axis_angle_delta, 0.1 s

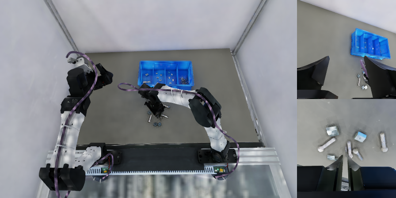R 235 0 33, 7 6 -100, 59 -81 -1, 10. L 332 267 300, 92 -14 -37, 2 -92 39, 84. Camera -149 21 952, 47 3 -88, -1 -100 -4

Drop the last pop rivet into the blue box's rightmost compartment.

right position: -0.1 0.0 -0.2; rotation: 0.73 -0.69 0.00 0.4; gripper: 0.9
left position: 0.0 0.0 0.0; rotation: 0.00 -0.60 0.80 0.1; gripper: 8.4
